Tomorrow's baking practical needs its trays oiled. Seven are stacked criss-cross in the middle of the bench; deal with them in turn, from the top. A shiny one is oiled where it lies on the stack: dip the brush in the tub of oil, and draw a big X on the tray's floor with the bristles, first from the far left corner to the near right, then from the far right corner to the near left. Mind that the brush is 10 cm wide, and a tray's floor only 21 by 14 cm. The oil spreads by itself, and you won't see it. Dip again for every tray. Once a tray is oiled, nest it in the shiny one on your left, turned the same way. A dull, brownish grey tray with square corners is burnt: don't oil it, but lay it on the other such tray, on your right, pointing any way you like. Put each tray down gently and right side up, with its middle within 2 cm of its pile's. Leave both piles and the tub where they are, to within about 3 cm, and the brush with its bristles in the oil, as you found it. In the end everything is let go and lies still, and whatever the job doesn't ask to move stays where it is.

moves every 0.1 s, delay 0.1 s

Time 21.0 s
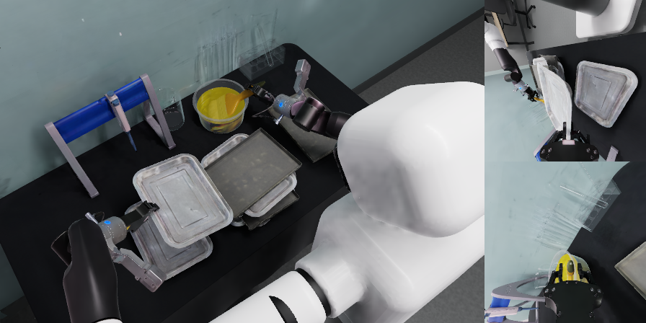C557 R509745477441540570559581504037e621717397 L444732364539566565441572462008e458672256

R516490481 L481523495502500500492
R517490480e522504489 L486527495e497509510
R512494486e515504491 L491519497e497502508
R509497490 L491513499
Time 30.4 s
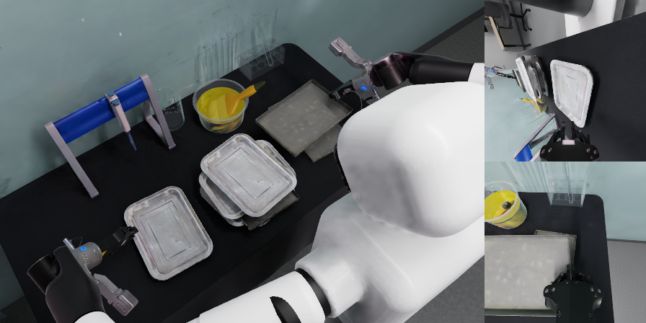C557 R575749477461582543574500567002e662668406 L429750357540566564440571464014e454676265

R509510510
R508510511
R511510512
R508508509
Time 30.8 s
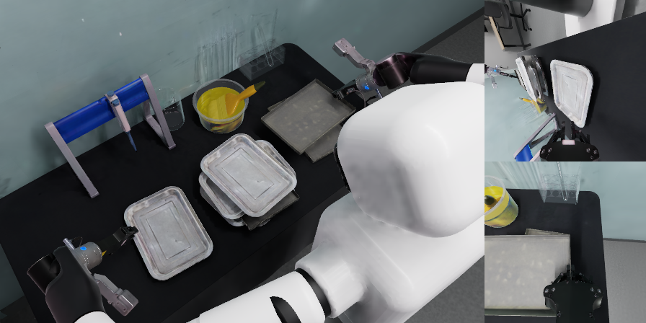C557 R579754481461582543574500567002e661669406 L429750357540566564440571464014e454676265

R506506507
R505505506
R505505506
R504505506
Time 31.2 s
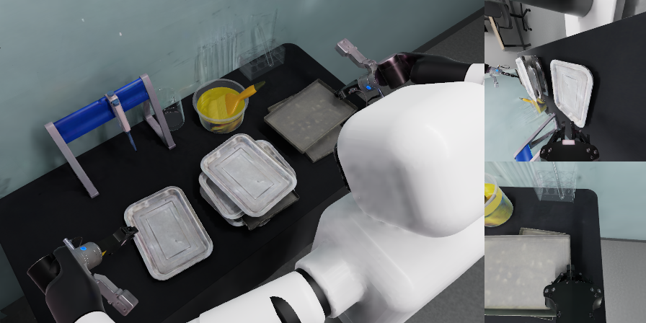C557 R581756484462582543574500567002e661669407 L429750357540566564440571464014e454676265

R504504505
R504504505
R503502504
R501501502
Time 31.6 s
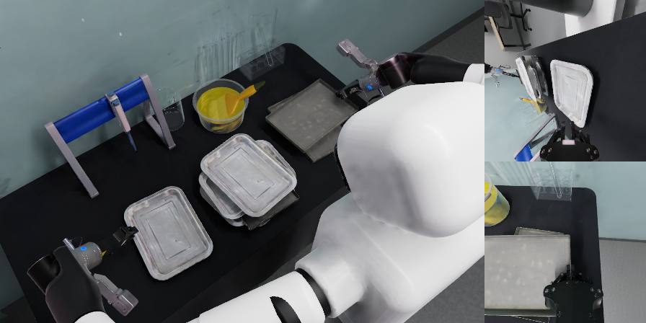C557 R582758485462582543574500567002e660670407 L429750357540566564440571464014e454676265

hold
hold
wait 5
R500512500 L508499504499499501512
R500525500500500501498 L516498508499499502512
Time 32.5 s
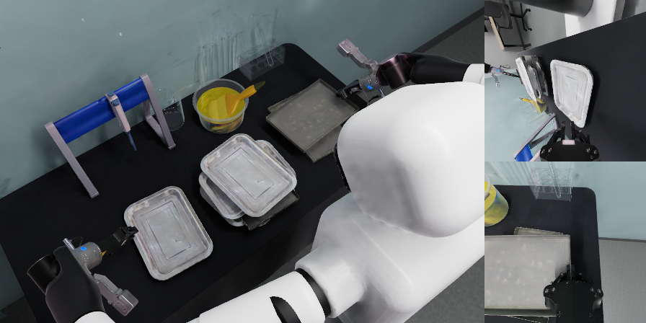C557 R582759486461581543574500567002e660670407 L429750357539566564440571463016e455676265

R501526497 L527498511498499502508
R502518497 L532499513497498501500
R500509499 L528498510497500501500
R501505499500500500515 L528498511497500502500
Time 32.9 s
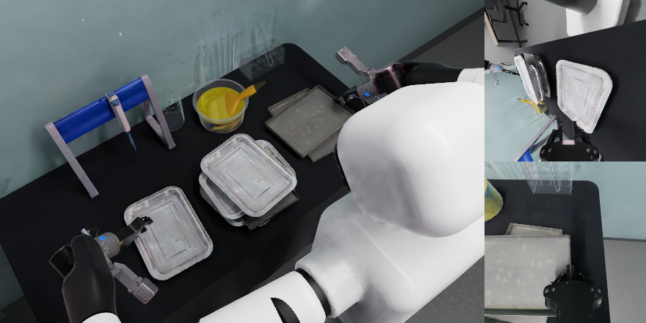C557 R582766486461581543574500567002e658673408 L439749362535569563440568459025e455673261

R501503499500500500515 L531497515497499502500
R502503499499500499512 L528498511
R502501499499500499512 L527498511498499501500
R501498499500500500510 L530498514497497502500
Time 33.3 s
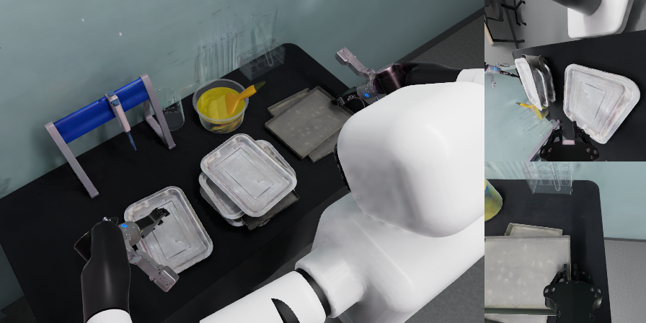C557 R582767486461581543574501567018e657673408 L449748367532572561439565455025e456672260

R501497499500500500506 L529497512
R501485499 L528497512498500501500
R501472499 L531498515497499502500
R501476502 L526496512
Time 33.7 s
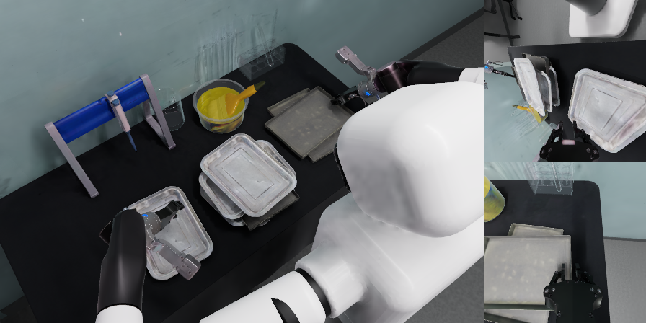C557 R582763485461582542574501567025e658672408 L459747372528576559439561450025e456672261

R487486498500504506519 L521497510499500501500
R473492492498508511519 L521498511498498502500
R476496491498506509512 L522497510
R476497490497506509500 L519497508499501500500
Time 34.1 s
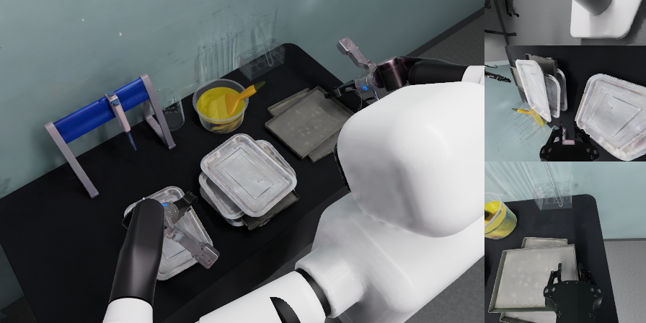C557 R576756485455577545578509561043e660671407 L467746377525578558439559447025e455675263

R471494490497508511500 L518498509498499501500
R476496490498505508500 L517497509
R476497489497505509500 L516498507
R471495490497508512500 L515499507499500501500
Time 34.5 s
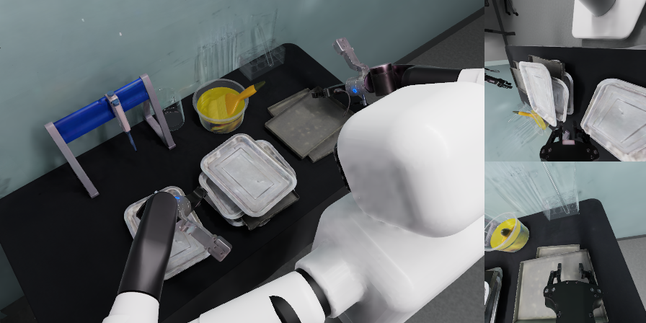C557 R565753482449571548582523553044e658673408 L473746380523579557439557446025e455677266

R475497489498506509500 L513499505
R475497488497506509500 L513498505
R471495489497508512500 L512499505499500500500
R475497489497505509500 L511498505
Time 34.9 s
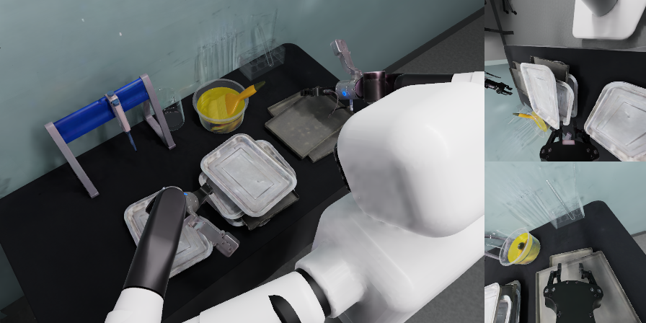C557 R554750480443564553582538542044e656675409 L477745382522580556438556444025e454679268

R476498489497505508500e492515501 L510498505499500500500
R471494491497508511500e490518501 L510499505
R475499487497505509500 L510498504
R475499487497505509500 L508499503500500501500
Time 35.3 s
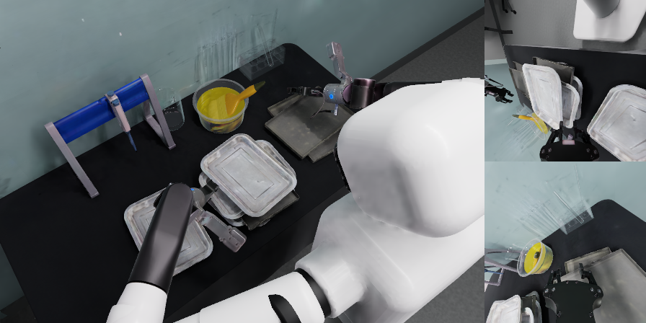C557 R543746477440556556579552533044e652681410 L480745384521581555439555443025e454680270

R470495489497508512500 L508499503
R474497488497505509500 L508499503
R475498488497505509500 L506499503
R474495491497507510500 L506499503
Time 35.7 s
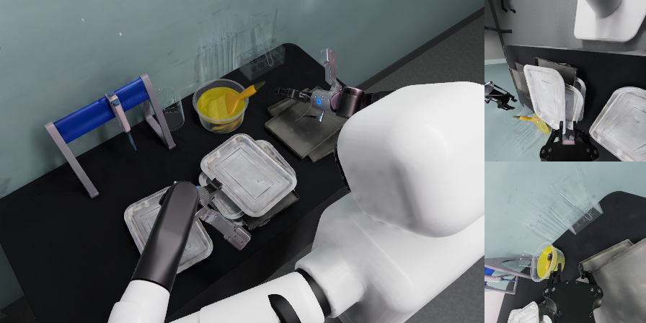C557 R533744474437548561573564524044e647686411 L482745384520581555439554443025e454681271

R474498488497506509500 L506499502499500500500
R486501493498503505500 L505499501
R489502494498502503500 L504499501
R489500496498503504500 L502500501
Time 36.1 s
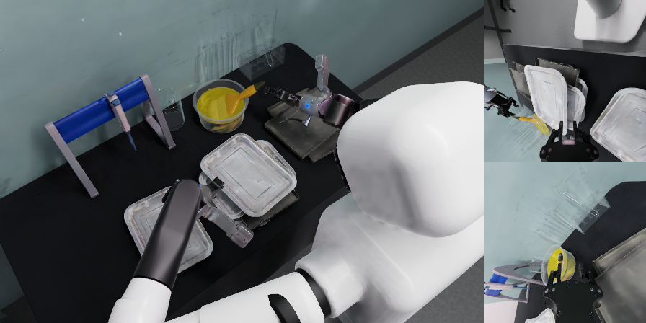C557 R525741471437543565567573517044e641691412 L483745385520582554439553442025e454682273

R487499494498503505500 L502500500
R490501496499503504500
R492501496499501502500
R493501496499501502500
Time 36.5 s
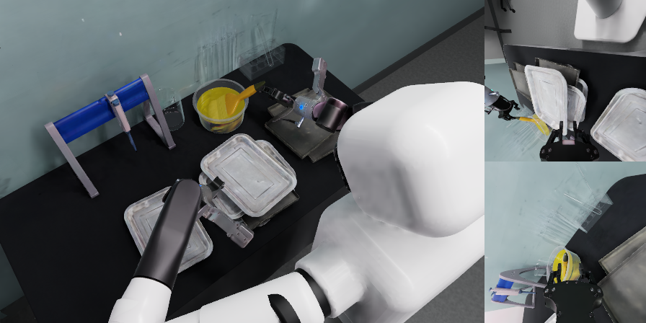C557 R521740470437540567562577513044e637694412 L483745385520582554439554442025e454682273

R494500497499502502500
R493502496499502502500
R493502497499501502500
R496502497
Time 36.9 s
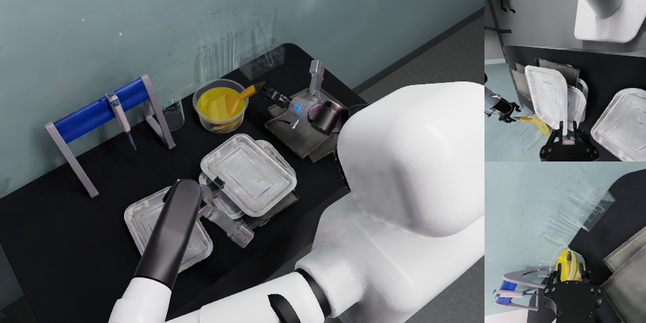C557 R518739469438538568560579511044e635696412 L484745385520582554439554442025e454682273

R499502498
R500503499
R500503498
R501503499
R501502499
R500502499
Re500504497
hold
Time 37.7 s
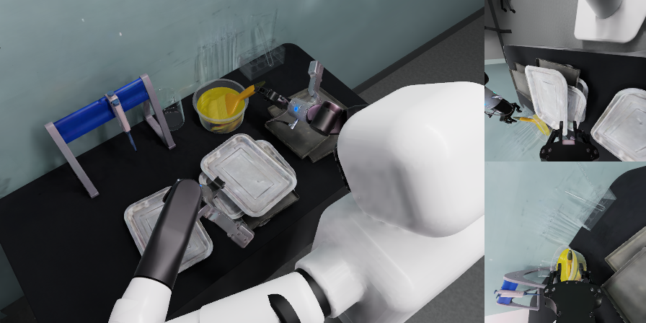C557 R517740469437538568559580510044e634696411 L484745385520582554439554442025e454682273

hold
hold
hold
R491504509
R482508519
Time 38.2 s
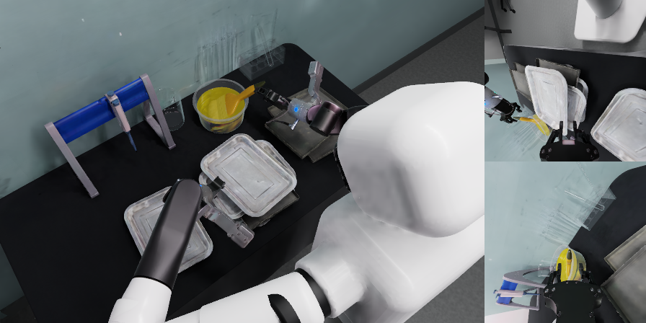C557 R517741469437538568560580510044e633697411 L484745385520582554439554442025e454682273

R480508522500501501493
R482506520500501501493
R487504513500500501478
R492501508501500501482
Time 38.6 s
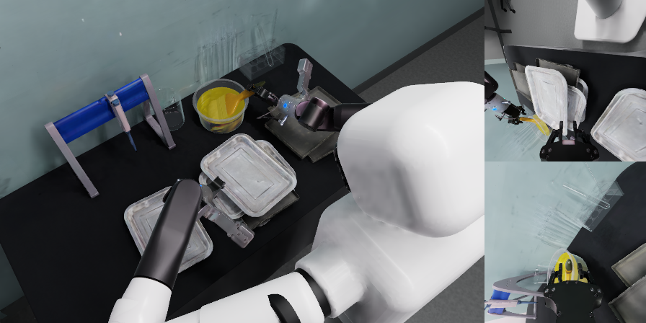C557 R510745477438539568560580509035e626700412 L484745385520582554439554442025e454682273

R496500505500500500468
R497499503500500500477
R499498503500501500489
R499497502501501500489
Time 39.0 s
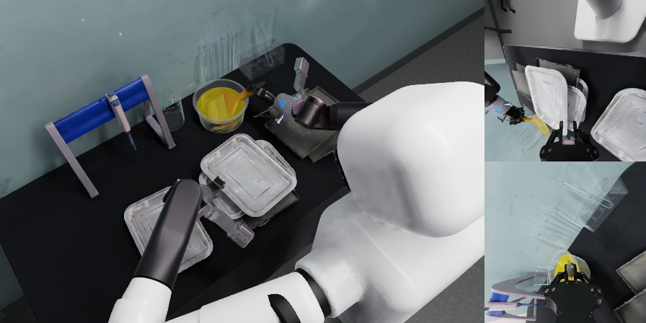C557 R508745478437538568559580510012e623700412 L484745385520582554439554442025e454682273

R497492505501497499489
R495487507502493498490
R495478513503489497490
R493473516504486496490
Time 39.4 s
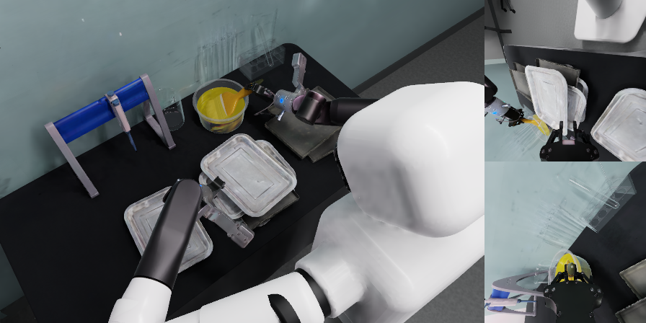C557 R506743479434540563561578515012e623698413 L484745385520582554439554442025e454682273

R492469519505486496490
R491470517505485496490
R490471515505485496490
R491472515505486496490e491486507
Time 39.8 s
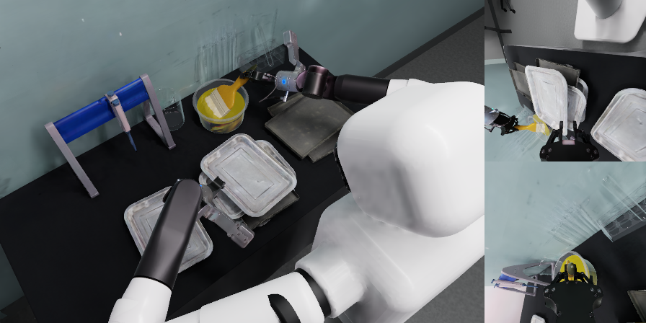C557 R502734484423543548561572533012e623690417 L484745385520582554439554442025e454682273

R489472513505486496490e487486507
R487473510504486497490
R487474508504485496490
R487476507504485496490
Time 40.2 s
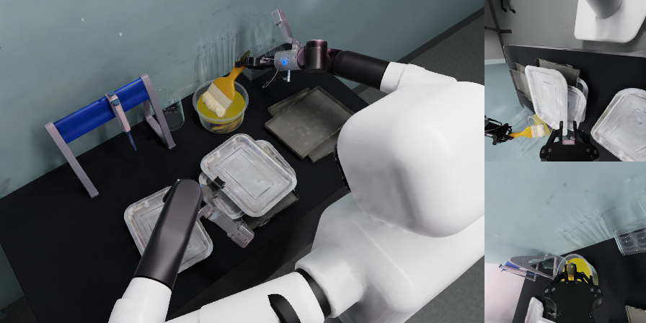C557 R499727487418545535557567548012e619685420 L484745385520582554439554442025e454682273

R488478506504488497490
R490482504503491498490
R494497502502495499490
R497510501
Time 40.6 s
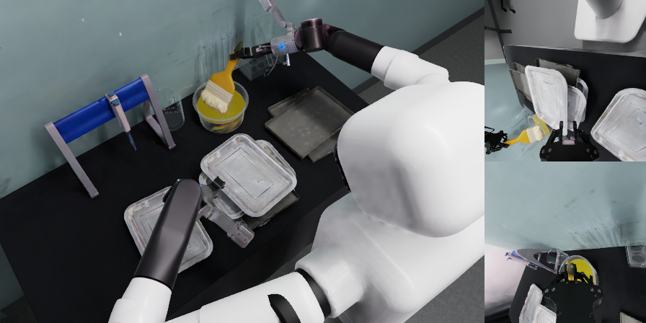C557 R494720488415549521550561561012e610678422 L484745385520582554439554442025e454682273

R499523500
R500531499
R500527499
R500519498
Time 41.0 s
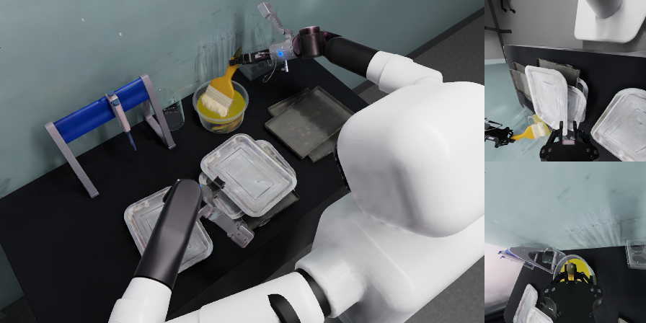C557 R494728489415549521550561562012e607680421 L484745385520582554439554442025e454682273

R499500499
R499487499
R499469500
R499456501
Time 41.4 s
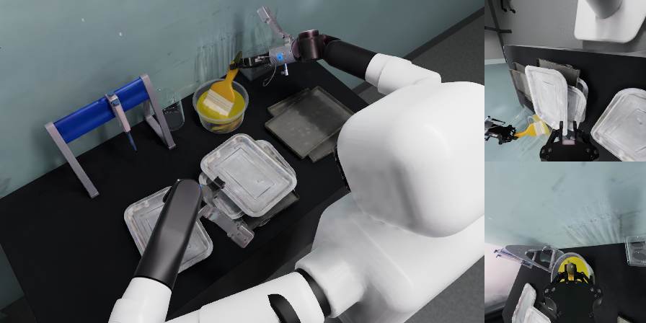C557 R494729488416550520551561561012e607681421 L484745385520582554439554442025e454682273

R499450501
R498451501e505490503
R500470486500498502490e513501500
R501488470499496502490
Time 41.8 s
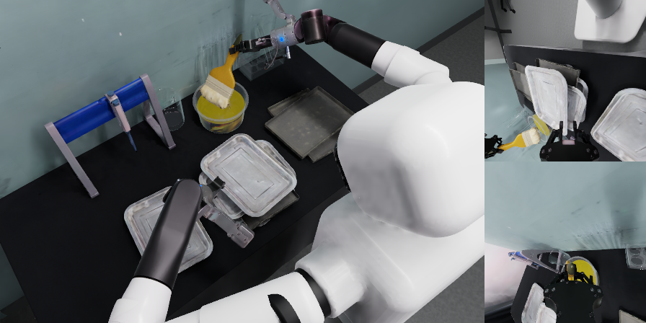C557 R494712487415549520550561562012e611677422 L484745385520582554439554442025e454682273

R504503462498496501490
R503502477
R503501476499497501490
R503500470499496501490
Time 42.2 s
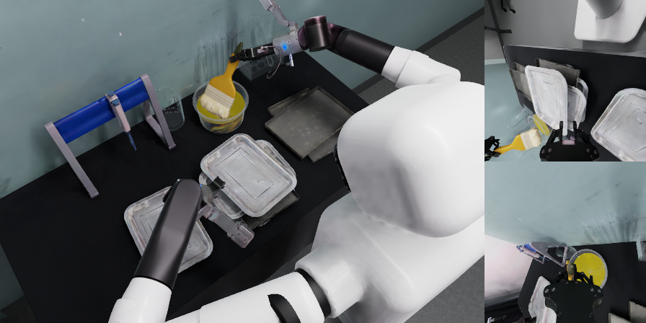C557 R495712476414549515547562563012e619679422 L484745385520582554439554442025e454682273

R503500463499496502490
R503500477
R503501476499497501490
R503500470499496501490
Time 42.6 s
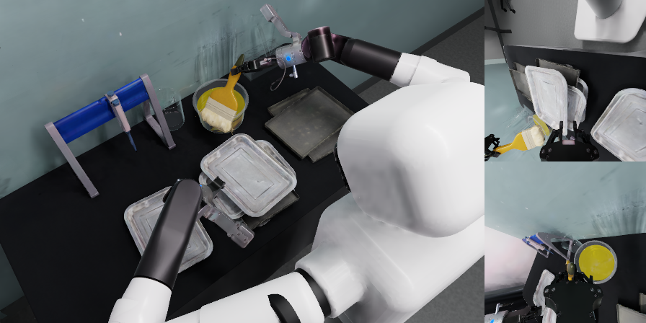C557 R496712464413548511543564564012e625681420 L484745385520582554439554442025e454682273

R503501462499495501490
R502500477
R502500477499498501490e509508495
R503500470499498501490e512509494
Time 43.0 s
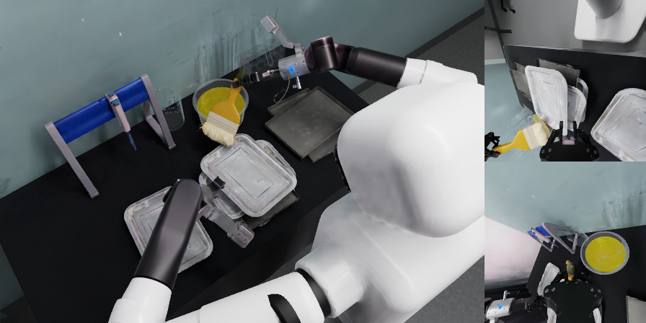C557 R497713452412547506539565565012e630682419 L484745385520582554439554442025e454682273

R503502463499496501490
R503501476
R502501482
R502501482
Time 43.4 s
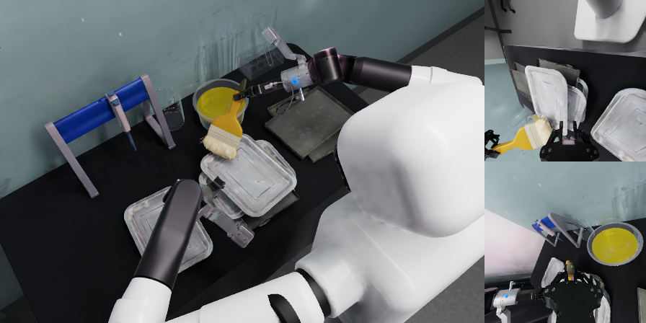C557 R498714441412547503537566566012e633684418 L484745385520582554439554442025e454682273

R502502480
R502502485
R502502488
R502502490
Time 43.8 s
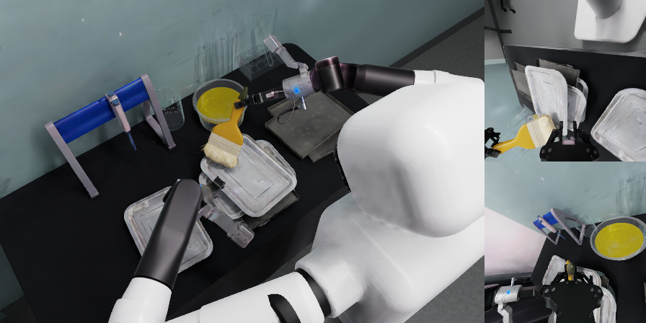C557 R499715435412547503537566566012e635685417 L484745385520582554439554442025e454682273

R501502491
R501502492
R501501492
R501501493
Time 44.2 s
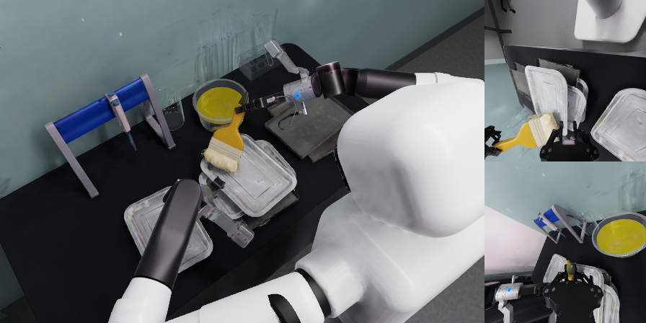C557 R499716431412547503537566566012e636685416 L484745385520582554439554442025e454682273

R501500494
R501500497
hold
hold
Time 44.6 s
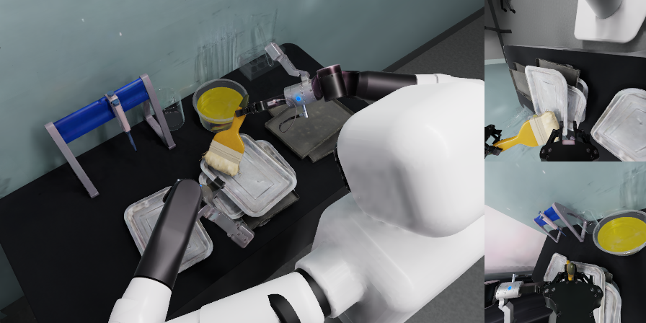C557 R499716430412547503537566566012e637685416 L484745385520582554439554442025e454682273

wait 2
R501510501498500498490
R503520502497501495490
R512516500498501496490
R519506497
R529503496
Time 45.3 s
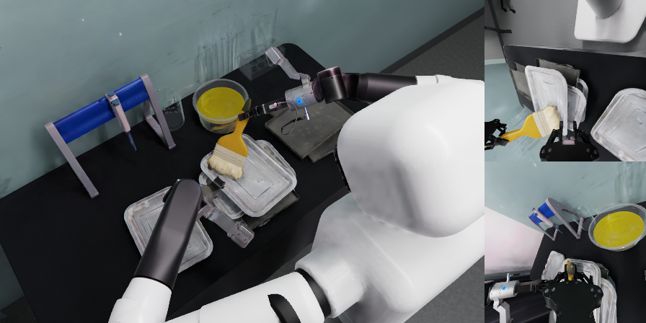C557 R502721430413550502540566564012e639685415 L484745385520582554439554442025e454682273

R535502496
R533502497
R533502497
R536501496
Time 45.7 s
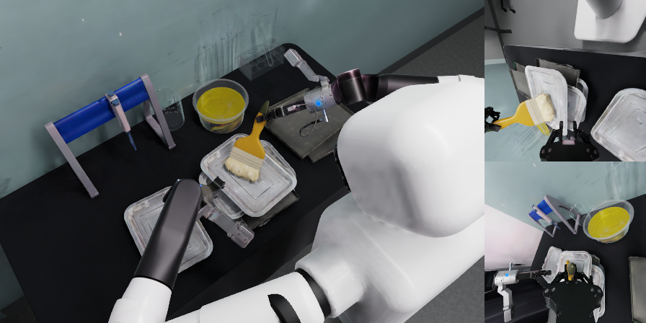C557 R515721428414550502540566564012e650681411 L484745385520582554439554442025e454682273

R533501497
R533501498
R535501497
R526502499
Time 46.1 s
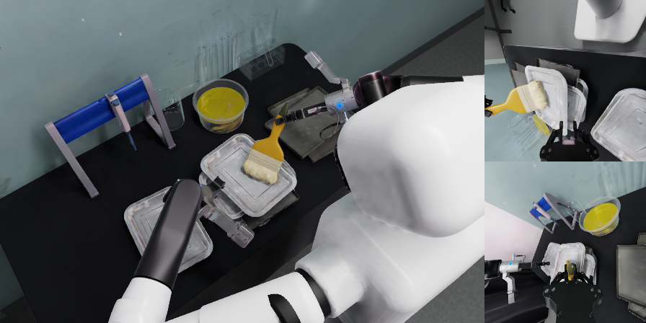C557 R528721426413550502539566564012e661674405 L484745385520582554439554442025e454682273

R517503499
R514501497
R502489507
R489477516
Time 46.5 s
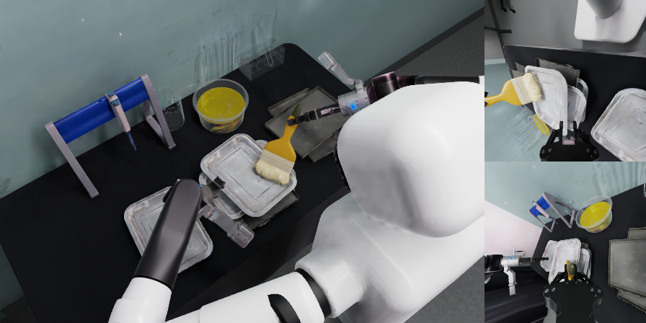C557 R535721426414551502540566564012e666669402 L484745385520582554439554442025e454682273

R478477525
R474486528
R474492527
R474498526
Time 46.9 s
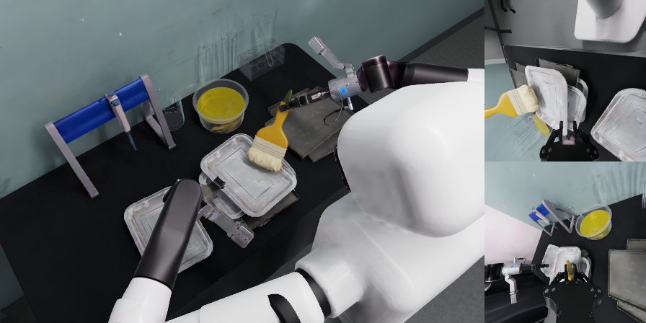C557 R528716435414551502541565564012e659674407 L484745385520582554439554442025e454682273

R474504526
R477507522e474520511
R485511513e483517505
R492518507
